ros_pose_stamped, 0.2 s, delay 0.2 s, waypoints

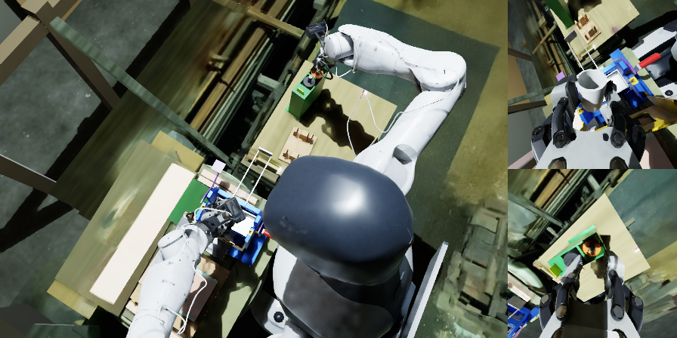R 313 -671 231, 28 -27 -92, -64 -76 3, 36. L 314 -20 277, -15 -75 -65, -83 45 -34, 46. Camera 150 125 1337, 15 -27 -95, -87 -50 0
right_pose: {position: {x: 0.3130, y: -0.6705, z: 0.2307}, orientation: {x: 0.922, y: -0.333, z: 0.178, w: 0.081}}
right_gripper: {position: 0.0361}
left_pose: {position: {x: 0.3137, y: -0.0203, z: 0.2772}, orientation: {x: 0.404, y: -0.812, z: 0.334, w: 0.256}}
left_gripper: {position: 0.0456}

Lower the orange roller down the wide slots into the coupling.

right_pose: {position: {x: 0.3132, y: -0.6705, z: 0.2306}, orientation: {x: 0.922, y: -0.334, z: 0.178, w: 0.081}}
right_gripper: {position: 0.0356}
left_pose: {position: {x: 0.3115, y: -0.0311, z: 0.2653}, orientation: {x: 0.371, y: -0.859, z: 0.281, w: 0.215}}
left_gripper: {position: 0.0364}
